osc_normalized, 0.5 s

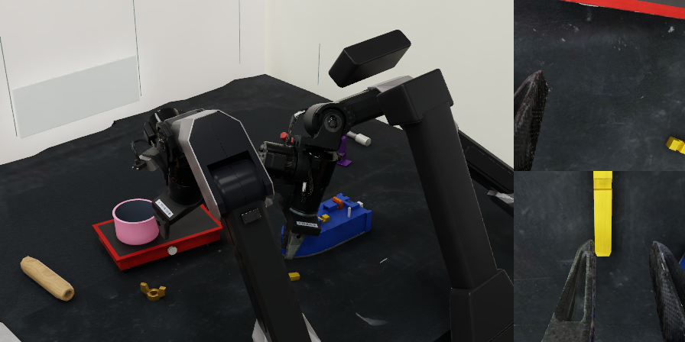R 286 75 63, 15 23 -96, 85 -53 0, 33. L 413 199 118, 37 -23 -90, -5 -97 23, 93. Camera -491 881 843, 64 -60 -49, -68 -73 0

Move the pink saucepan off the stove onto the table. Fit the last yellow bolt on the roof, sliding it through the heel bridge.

[0.000, 0.005, -0.024, -0.015, 0.006, 0.002, 0.27, 0.219, 0.177, 0.100, 0.056, -0.324, -0.437, -1.00]
